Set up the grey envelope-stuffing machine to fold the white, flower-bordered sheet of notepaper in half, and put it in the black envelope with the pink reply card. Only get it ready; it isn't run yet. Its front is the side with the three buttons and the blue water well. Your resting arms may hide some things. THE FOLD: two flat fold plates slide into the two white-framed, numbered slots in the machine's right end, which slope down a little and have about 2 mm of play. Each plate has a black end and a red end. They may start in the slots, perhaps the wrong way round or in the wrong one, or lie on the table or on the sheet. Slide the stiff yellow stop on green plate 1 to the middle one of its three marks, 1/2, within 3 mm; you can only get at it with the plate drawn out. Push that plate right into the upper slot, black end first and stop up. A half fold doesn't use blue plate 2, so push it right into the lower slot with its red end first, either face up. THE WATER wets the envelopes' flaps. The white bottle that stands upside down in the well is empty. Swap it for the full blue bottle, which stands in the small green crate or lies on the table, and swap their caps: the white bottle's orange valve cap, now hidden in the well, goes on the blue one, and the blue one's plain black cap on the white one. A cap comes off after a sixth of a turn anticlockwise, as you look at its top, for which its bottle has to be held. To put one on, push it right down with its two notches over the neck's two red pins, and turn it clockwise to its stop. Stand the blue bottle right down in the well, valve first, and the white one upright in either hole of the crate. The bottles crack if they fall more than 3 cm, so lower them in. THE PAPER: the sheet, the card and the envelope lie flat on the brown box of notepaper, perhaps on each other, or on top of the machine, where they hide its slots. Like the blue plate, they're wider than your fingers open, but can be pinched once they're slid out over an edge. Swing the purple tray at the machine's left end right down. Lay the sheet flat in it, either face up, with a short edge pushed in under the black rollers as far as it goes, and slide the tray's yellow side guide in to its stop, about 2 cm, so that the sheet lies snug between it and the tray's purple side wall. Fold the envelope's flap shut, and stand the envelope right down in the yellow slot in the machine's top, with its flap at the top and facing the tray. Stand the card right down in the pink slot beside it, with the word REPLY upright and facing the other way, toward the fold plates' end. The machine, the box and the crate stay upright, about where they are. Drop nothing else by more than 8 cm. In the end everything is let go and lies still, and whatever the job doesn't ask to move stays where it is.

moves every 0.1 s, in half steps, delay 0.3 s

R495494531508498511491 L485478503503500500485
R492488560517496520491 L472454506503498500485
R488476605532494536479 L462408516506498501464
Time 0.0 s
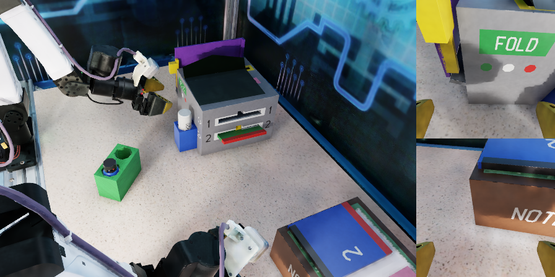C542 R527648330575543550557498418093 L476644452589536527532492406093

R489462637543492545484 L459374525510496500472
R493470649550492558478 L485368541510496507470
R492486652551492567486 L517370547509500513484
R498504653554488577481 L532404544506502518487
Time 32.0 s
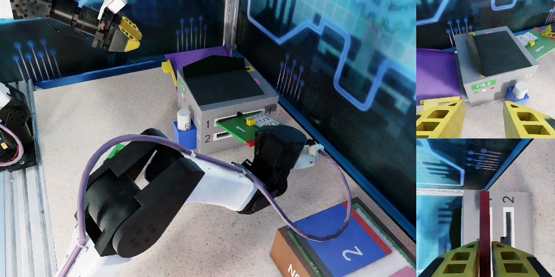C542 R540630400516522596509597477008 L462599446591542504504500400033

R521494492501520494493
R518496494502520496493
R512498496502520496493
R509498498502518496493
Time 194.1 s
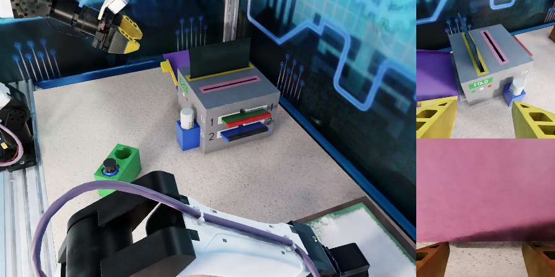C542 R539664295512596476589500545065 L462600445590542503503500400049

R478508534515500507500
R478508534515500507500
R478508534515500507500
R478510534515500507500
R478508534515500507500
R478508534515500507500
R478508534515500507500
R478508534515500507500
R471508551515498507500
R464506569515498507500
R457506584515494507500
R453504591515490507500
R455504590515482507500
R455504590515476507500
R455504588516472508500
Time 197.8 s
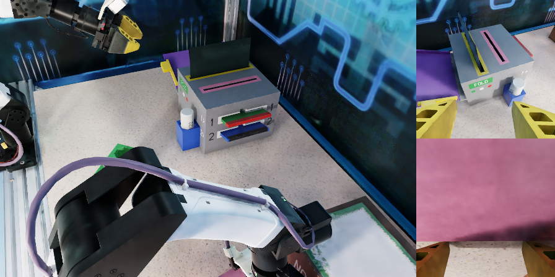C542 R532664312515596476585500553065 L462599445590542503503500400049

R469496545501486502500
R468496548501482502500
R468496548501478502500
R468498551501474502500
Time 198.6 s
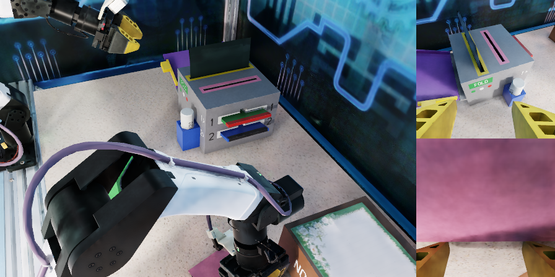C542 R527663323518595476578501562065 L462599445590542503503500400049

R461498558508466504500
R461498558508466504500
R459498560508466504500
R458498558508466504500
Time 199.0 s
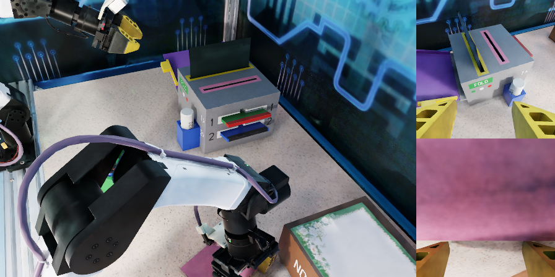C542 R524663327521595476571502571065 L462599445590542503503500400049

R455500558510466503500
R454498556510466503500
R451498555511466505500
R451498555509466506500
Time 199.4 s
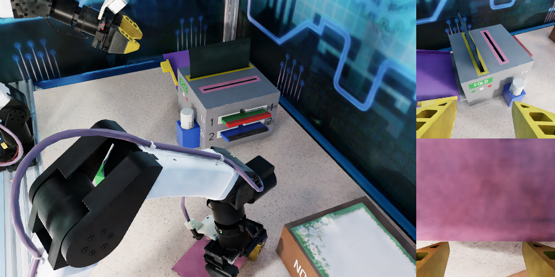C542 R520663333523595478561503579065 L462599445590542503503500400049

R451500555509466506500
R450500554511466505500
R460500544511472505500
R460500540509474506500
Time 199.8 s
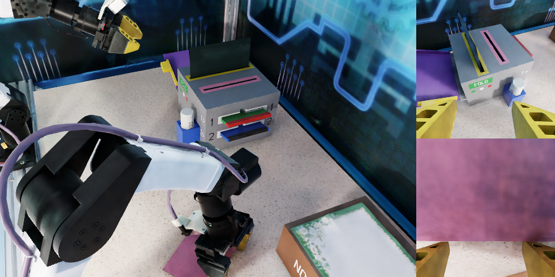C542 R516663338525595481551504586065 L462599445590542503503500400049

R461498538509476506500
R460498540508476504500
R462498536508480504500
R465500533509480506500
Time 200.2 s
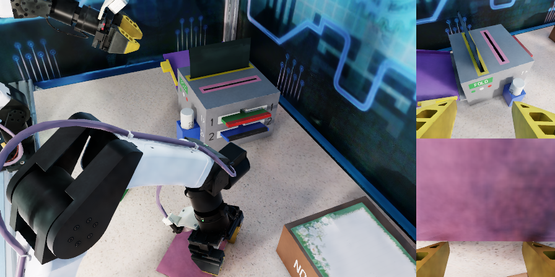C542 R513663341526595484543504590065 L462599445590542503503500400049

R465500530511482505500
R464500532508480504500
R460498534508478504500
R464498532509480506500
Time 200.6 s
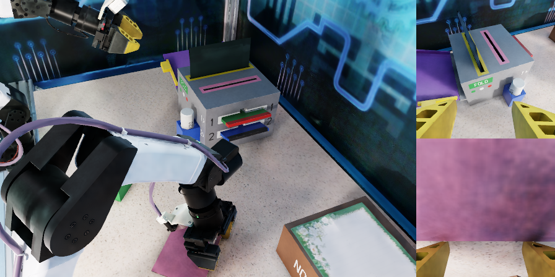C542 R511663343527595485538504593065 L462599445590542503503500400049

R469500525509484506500
R474498522508488504500
R474498522508490504500
R474498522509490506500
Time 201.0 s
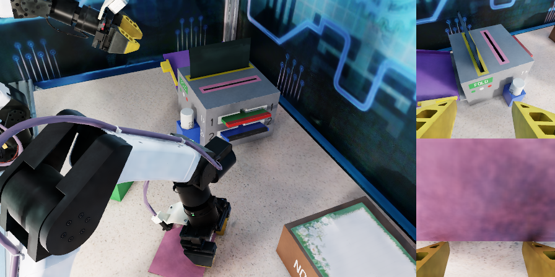C542 R509663344528595487533504594065 L462599445590542503503500400049

R475498521508490504500
R479498518508492504500
R486498515508496504500
R495498511507500502500
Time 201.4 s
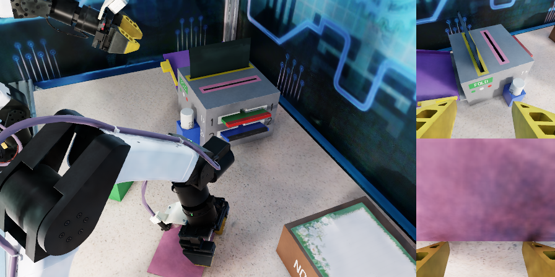C542 R507663345528595488530503595065 L462599445590542503503500400049

R499498508
R502498506
R502498506
R504498505
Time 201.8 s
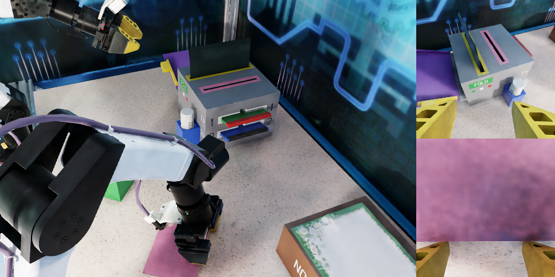C542 R505663346526596490527503596065 L462599445590542503503500400049

R505498504
R505498504
R504498502
R504498502
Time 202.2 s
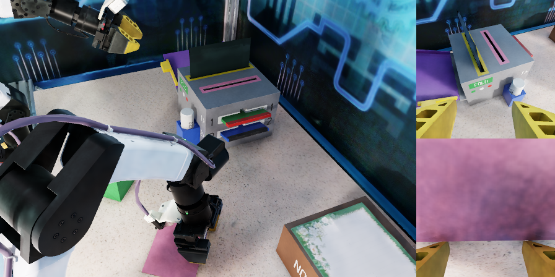C542 R505663347526596491527502596065 L462599445590542503503500400049

hold
R504478499502504499500 L522510479514520499500
R505460496502508499500 L545518460527540500500
R494454492504540499507 L568536430544564500500
R483450487507570500507 L580544406552582497500
R472450488513598501509 L577542389558592487500
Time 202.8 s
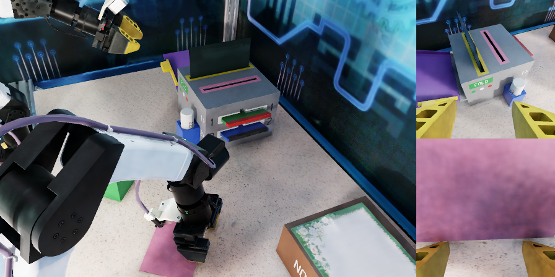C542 R504664348523597494529499596065 L464601444590543501499504400049

R461454487514614502506 L571538384557596480500
R458456484515624504509 L560534379556598471500
R458458484515630504507 L552536375552598467500
R458460484515632504510 L541540370547596463495
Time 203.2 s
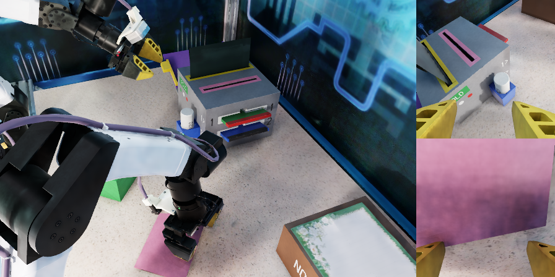C542 R498662348516598493563495578076 L475613430583550476460524412049

R454464481515632504506 L533544369542596459495
R455478479512622506507 L522546367537596456500
R458490476509612506505 L513548369533594454500
R477504479504578502500 L500550368529594452500
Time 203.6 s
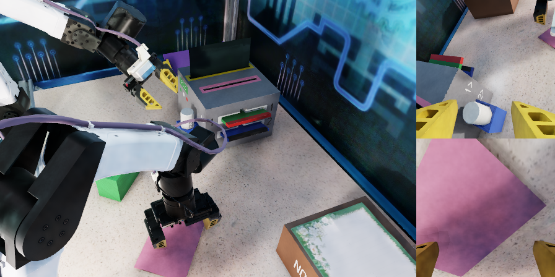C542 R491658349508600498597493525088 L482624411571551451430546446045

R495516486499548496500 L492552367525592449500
R512508496500524490500 L484548380517584453500
R520498500499512488500 L479544394512578456500
R522492499499504488500 L484522430505554466500
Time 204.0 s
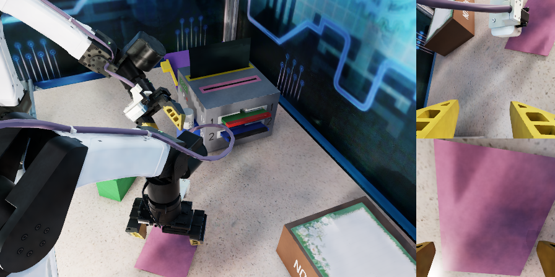C542 R483660347500600499598500481092 L484635392554550432425564488045

R519492496497500490500 L488504459501536477500
R520492493495500489500 L489494478496520488500
R520492493495500489500 L488494484495516494500
R518492491495500489500 L489498485493512498500
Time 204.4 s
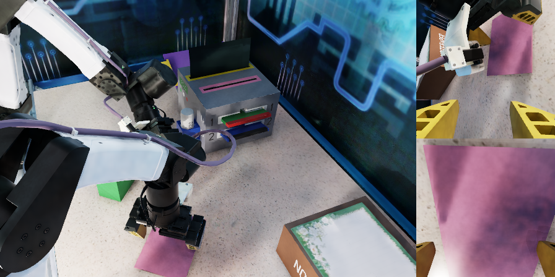C542 R483661348500600501597500476092 L483641381541548422436576512045

R517492493496498491500 L488500487493512500500
R514492495497498492500 L489502488494510502500
R510492497498498494500 L491504492495506504500
R509492498 L494502495
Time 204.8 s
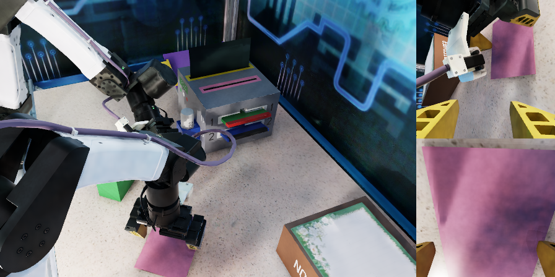C542 R484661347502600500597498476092 L482640380540545420440578514045

R506492501 L498502497
R504492502
R502494503
R501494502
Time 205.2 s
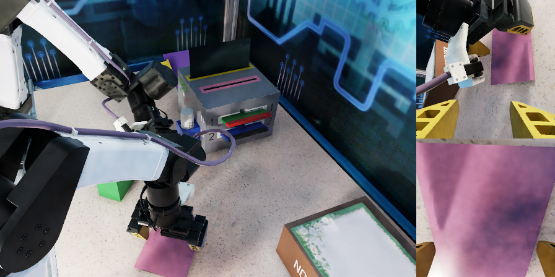C542 R485661347504600499597496476092 L481640379538544418440579514045

R500496500
hold
hold
hold
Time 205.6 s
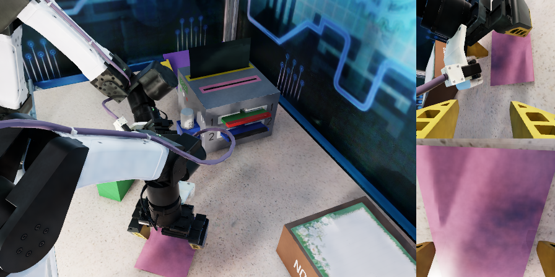C542 R485660347505600499597495477092 L481640379537544418440578514045

hold
R490504503500506503500
R484508505500510503500
R482510506500512503500
R484510505500510503500
R487510502500508503500
R490516500500506503500
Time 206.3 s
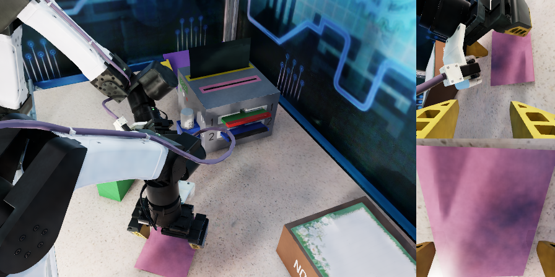C542 R485660347505600499597495475092 L481640379537544418440578514045

R492522499
R492524499
R493528500
R493534500
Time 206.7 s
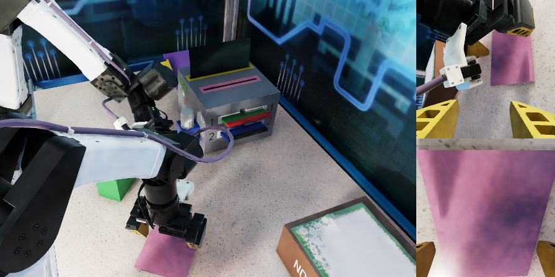C542 R484660347505600499596495473092 L481640379537544418439578514045

R492534499
R490534497
R489534495
R489532495497504502495
R489532495497504502495
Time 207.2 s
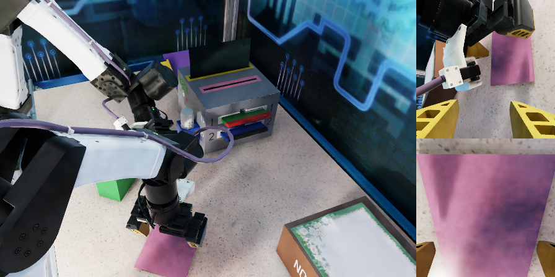C542 R485660348505600500596495473092 L481640379537544418439578514045

R489528495
R494522499
R497516500
R496514498
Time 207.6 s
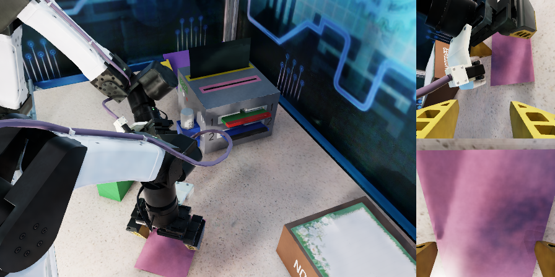C542 R484663347505600500596495472088 L481640379537544418439578514045

R498514497497500502494
R498514497497500502494
R499512498
R500512497
R500512497
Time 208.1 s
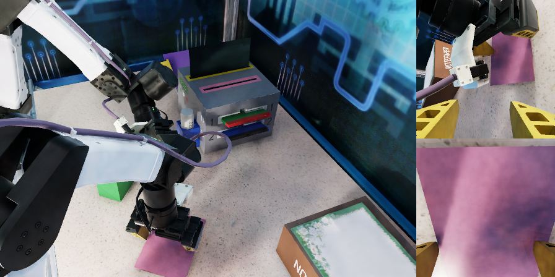C542 R483663348504600500596496472083 L481640379538544418439578514045

R500512497
R500512497
R500512497
R500512497
R500512497
R500512497
R500512497
R500512497
R500512497
R500512497
R500512497
R500512497
R500512497
R500512497
R500512497
R500512497
R500510497499500506500
R503508498502500509500
R503506498501500512500
R504504499503498515500
R504500499505498516500
R506496501505496516500
R506494501505496516500
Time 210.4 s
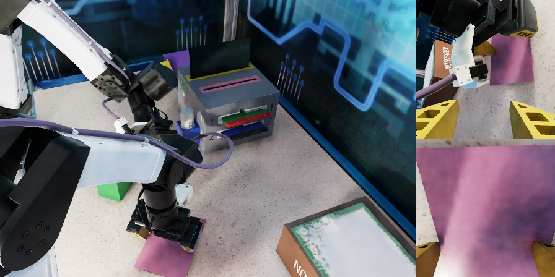C542 R483663348501600501596499471083 L481640379537544418439578514045

R504494502506496518500
R503492500504496519500
R502492499505494521500
R502490499505494521500
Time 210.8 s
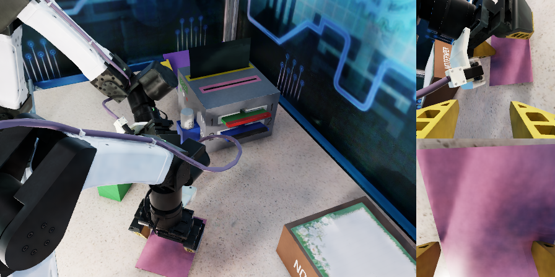C542 R484663348496600503595505470082 L481640379537544418439578514045

R502490499505494521500
R502490499505494521500
R502490499507496520500
R502492499506496515500
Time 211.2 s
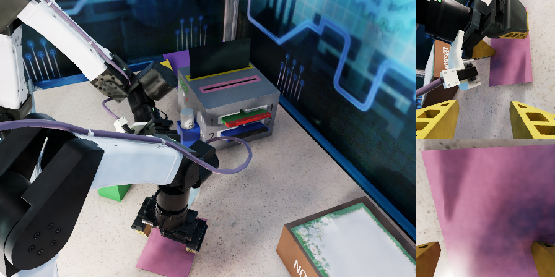C542 R484662348488599505595513470082 L481640379537544418439578514045

R502494499504496512500
R502494499502494509500
R502494499502494506500
R502496499502496506500
